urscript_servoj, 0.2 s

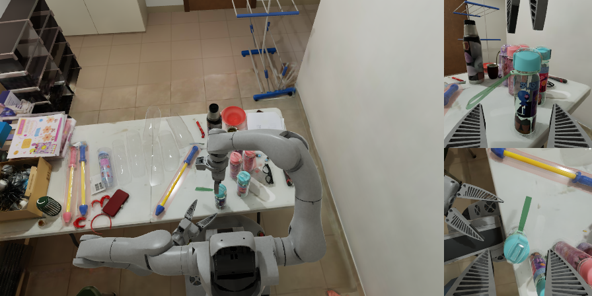R joints 69 -1 -130 -99 115 -53 24, 393 27 279, 0 2 -100, 99 -17 0, 93. L joints 12 80 147 -123 -19 -43 46, 320 96 141, 76 -60 -24, -62 -78 1, 114. Camera -167 40 1472, 53 -3 -84, -8 -100 -1
servoj([1.2105, -0.0106, -2.2723, -1.7361, 2.0057, -0.9270, 0.4161]) # right
rq_move(56) # right
servoj([0.2145, 1.3979, 2.5573, -2.1532, -0.3273, -0.7448, 0.7969]) # left
rq_move(12) # left

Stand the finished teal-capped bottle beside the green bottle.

servoj([1.2292, -0.0917, -2.3124, -1.8103, 2.1070, -0.9079, 0.2924]) # right
rq_move(52) # right
rq_move(11) # left
